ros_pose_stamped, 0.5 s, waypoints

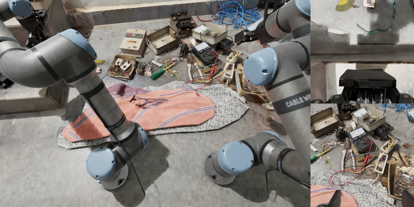R 374 -325 441, 52 -1 -85, -2 -100 0, 87. L 640 632 250, 0 0 -100, -100 -7 0, 59. Camera -162 40 942, 50 0 -87, -4 -100 -2
right_pose: {position: {x: 0.3738, y: -0.3245, z: 0.4405}, orientation: {x: 0.963, y: -0.007, z: 0.271, w: 0.003}}
right_gripper: {position: 0.0870}
left_pose: {position: {x: 0.6398, y: 0.6321, z: 0.2499}, orientation: {x: -0.733, y: 0.680, z: 0.001, w: 0.001}}
left_gripper: {position: 0.0593}

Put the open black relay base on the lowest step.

right_gripper: {position: 0.0876}
left_pose: {position: {x: 0.6352, y: 0.6557, z: 0.1898}, orientation: {x: -0.726, y: 0.687, z: -0.001, w: 0.002}}
left_gripper: {position: 0.0198}
